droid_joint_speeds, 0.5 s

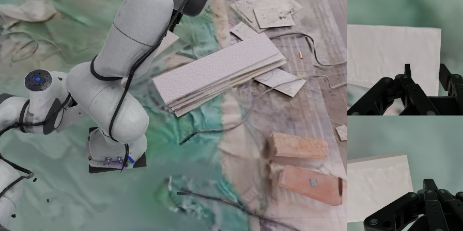R joints -37 -81 116 -69 82 122 -45, -222 474 15, -11 23 -97, -88 -48 -2, 1. L joints 37 42 30 -105 -15 124 124, 214 820 22, -25 -21 -94, 74 59 -33, 43. Camera 126 -32 927, 6 43 -90, 99 -13 0

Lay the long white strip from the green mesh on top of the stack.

[0.00, 0.00, 0.00, 0.00, 0.00, 0.00, 0.00, 0.99, -0.02, -0.05, 0.02, -0.09, 0.01, 0.05, 0.01, 0.52]
